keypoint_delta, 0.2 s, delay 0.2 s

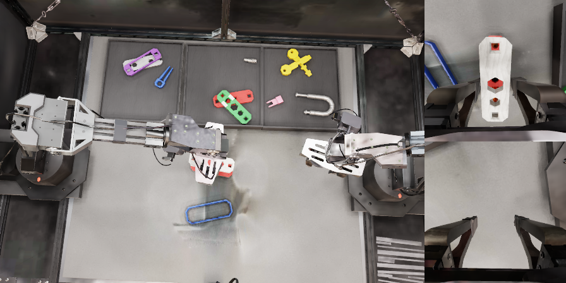R 287 959 163, 0 100 -1, 93 0 -36, 49. L 1 962 176, -1 100 0, 18 0 98, 38. Camera 1061, 0 97 23, 100 0 0

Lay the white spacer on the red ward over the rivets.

R500500500496500502504500498 L498508498496499467510500540
